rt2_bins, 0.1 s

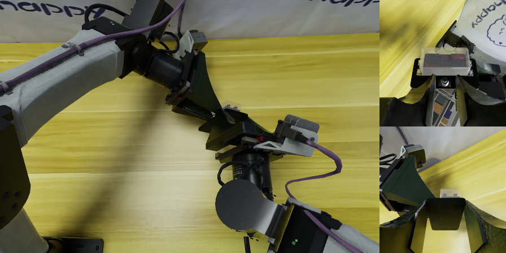R 270 -49 137, 98 1 -18, -8 -88 -48, 50. L 289 -12 111, -27 -86 -44, 16 -49 86, 28. Camera 138 16 605, 23 3 -97, 3 -100 -2

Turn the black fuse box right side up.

0 128 128 128 128 128 128 232 128 128 128 129 128 128 174
